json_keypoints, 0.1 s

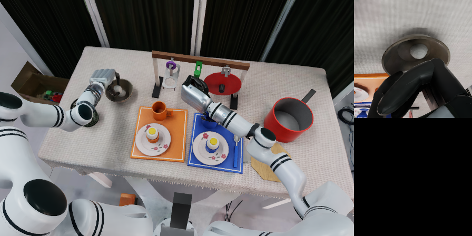R 510 3 185, 86 -5 -51, 7 100 2, 21, tips -20 102 110, -40 121 135, -37 79 86, -44 88 62, -63 86 55. L 509 322 63, 15 -43 -89, 98 16 8, 33, tips 5 93 116, 25 121 142, 24 83 82, 40 84 70, 57 81 61. Camera 5 1 834, 47 7 -88, 15 -99 0
{"right": {"points": [406.9, 8.7, 245.4, 508.9, -17.0, 184.3, 511.6, 23.4, 185.2], "thumb": [-19.8, 102.4, 109.9], "index": [-40.3, 120.6, 134.7], "middle": [-36.9, 78.9, 86.1], "ring": [-44.1, 87.6, 61.9], "little": [-63.3, 85.8, 54.7]}, "left": {"points": [491.1, 373.7, 169.7, 534.9, 325.9, 65.3, 482.9, 317.3, 60.8], "thumb": [5.3, 92.7, 115.7], "index": [25.0, 121.0, 142.0], "middle": [24.2, 83.2, 81.8], "ring": [39.9, 83.9, 69.8], "little": [57.1, 81.4, 60.7]}}

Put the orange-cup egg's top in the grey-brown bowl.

{"right": {"points": [406.7, 8.9, 245.5, 509.4, -6.7, 184.6, 510.8, 13.3, 185.1], "thumb": [-20.2, 102.0, 110.6], "index": [-40.3, 119.9, 134.5], "ring": [-44.2, 87.6, 62.0], "little": [-63.3, 85.8, 54.8]}, "left": {"points": [490.4, 374.5, 163.0, 518.6, 325.6, 56.6, 499.0, 322.2, 54.8], "thumb": [5.4, 92.6, 116.1], "middle": [24.1, 83.2, 81.6], "ring": [39.9, 83.9, 69.9]}}
